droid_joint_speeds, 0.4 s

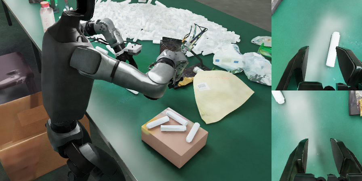R joints -71 -54 51 1 20 47 65, 307 -105 69, 6 39 -92, 98 -18 -2, 35. L joints -54 58 -35 -26 -68 70 -9, 253 54 66, 22 -56 -80, -88 -47 9, 42. Camera -211 -748 693, 40 68 -61, 86 -51 0

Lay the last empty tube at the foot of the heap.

[0.00, -0.01, 0.01, 0.18, -0.02, -0.07, 0.02, 0.56, -0.02, -0.04, -0.21, -0.14, 0.21, -0.06, -0.08, 0.49]
